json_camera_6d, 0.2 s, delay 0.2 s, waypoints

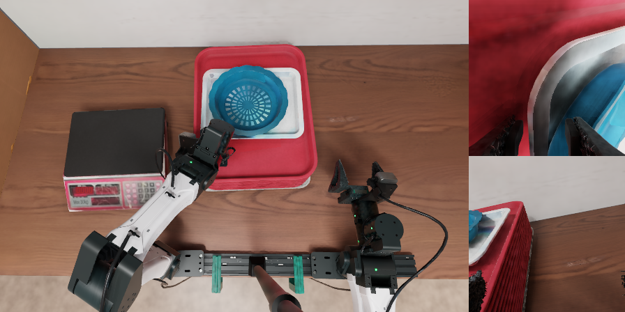R 312 29 748, 0 -92 40, 99 6 14, 90. L -42 -56 827, 12 -42 90, -2 -91 -42, 29. Camera 916, -2 -31 -95
{"right": {"position": [0.312, 0.029, 0.748], "rotation": [0.149, -0.399, -0.905, 0.989, 0.056, 0.138], "gripper": 0.090}, "left": {"position": [-0.042, -0.056, 0.827], "rotation": [-0.993, -0.028, 0.115, -0.023, -0.908, -0.418], "gripper": 0.029}}

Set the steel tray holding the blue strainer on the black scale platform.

{"right": {"position": [0.312, 0.029, 0.748], "rotation": [0.149, -0.399, -0.905, 0.989, 0.056, 0.139], "gripper": 0.090}, "left": {"position": [-0.041, -0.058, 0.836], "rotation": [-0.993, -0.049, 0.103, 0.002, -0.910, -0.415], "gripper": 0.028}}
